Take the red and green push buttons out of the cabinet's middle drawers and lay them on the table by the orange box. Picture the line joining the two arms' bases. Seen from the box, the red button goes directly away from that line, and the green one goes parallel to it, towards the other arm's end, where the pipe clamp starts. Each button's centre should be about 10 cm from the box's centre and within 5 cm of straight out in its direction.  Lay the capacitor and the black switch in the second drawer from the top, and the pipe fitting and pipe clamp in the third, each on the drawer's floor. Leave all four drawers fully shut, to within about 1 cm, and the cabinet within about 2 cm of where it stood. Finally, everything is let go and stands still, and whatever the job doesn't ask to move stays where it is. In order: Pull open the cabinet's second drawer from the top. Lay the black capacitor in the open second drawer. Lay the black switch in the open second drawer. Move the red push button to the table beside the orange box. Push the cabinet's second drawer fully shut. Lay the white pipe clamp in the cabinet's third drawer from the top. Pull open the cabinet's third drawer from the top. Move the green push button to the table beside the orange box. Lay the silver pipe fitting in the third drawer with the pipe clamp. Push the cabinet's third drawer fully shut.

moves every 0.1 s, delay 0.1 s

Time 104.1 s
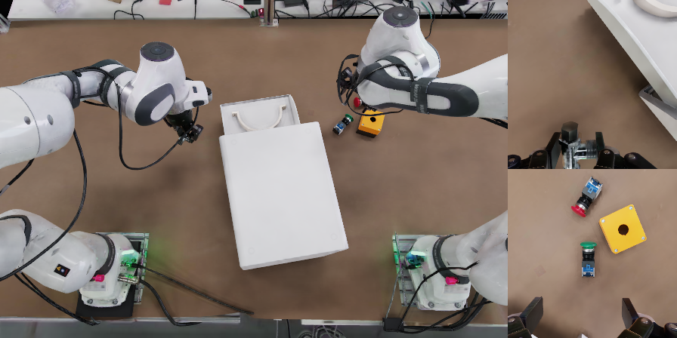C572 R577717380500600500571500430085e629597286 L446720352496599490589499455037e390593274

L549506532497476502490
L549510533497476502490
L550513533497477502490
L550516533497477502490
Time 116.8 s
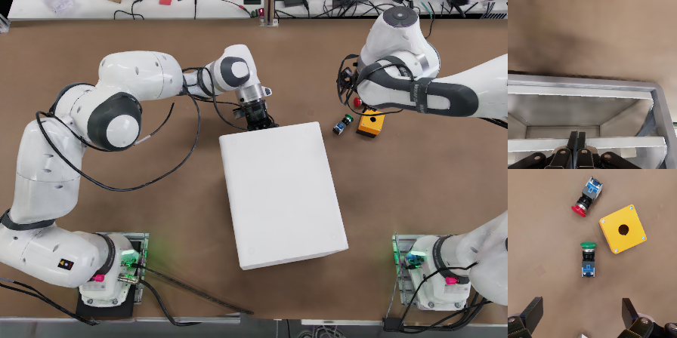C572 R577717380500600500571500430085e629597286 L510742345529552420594502535001e414645330

L492497500502502498500
L490495514502502498500
L489486522502502498500
L489477527502502498500
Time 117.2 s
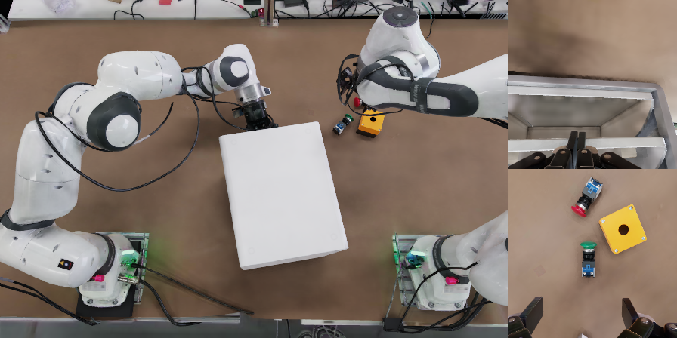C572 R577717380500600500571500430085e629597286 L509742347529553420593502535001e414644330

L491468526501503498500
L493464523
L494461518500502500540
L495461515501502501540
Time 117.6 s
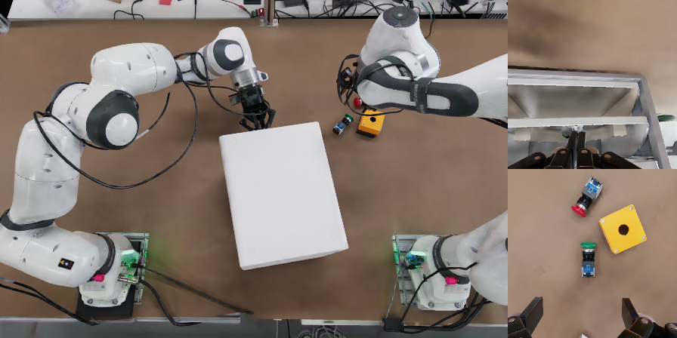C572 R577717380500600500571500430085e629597286 L507733355530553420594500535002e413644331

L495460512501502501540
L494458510501502501540
L495469505500502501540
L495480501500502501540
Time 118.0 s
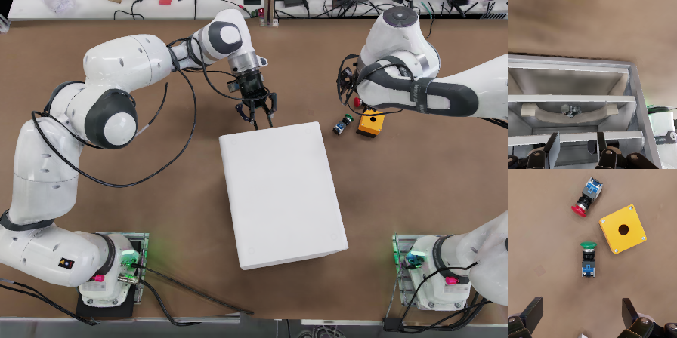C572 R577717380500600500571500430085e629597286 L506721361530553421594499535046e412644331

L496491497500502501533
L497497495500502501520
L497498494500502501508
L497498494
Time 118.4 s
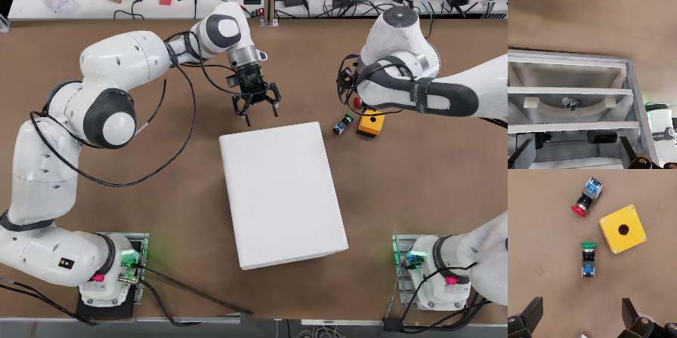C572 R577717380500600500571500430085e629597286 L506718362530553421594499535085e412643331

L497498494
L497498494
L497498494
L497499495
L498499496
L498499497
